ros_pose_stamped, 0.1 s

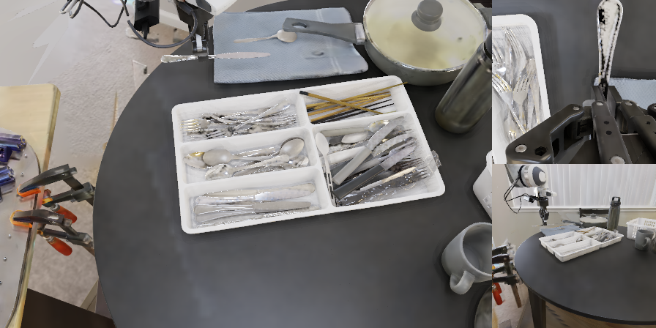R 455 348 115, -1 1 -100, -2 100 1, 10. Camera 517 -243 766, 1 45 -89, 100 -6 -2
pose: {position: {x: 0.4550, y: 0.3475, z: 0.1154}, orientation: {x: 0.009, y: -1.000, z: -0.005, w: 0.003}}
gripper: {position: 0.0101}

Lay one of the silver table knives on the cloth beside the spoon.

pose: {position: {x: 0.4770, y: 0.3980, z: 0.0633}, orientation: {x: 0.001, y: -1.000, z: 0.000, w: -0.011}}
gripper: {position: 0.0000}
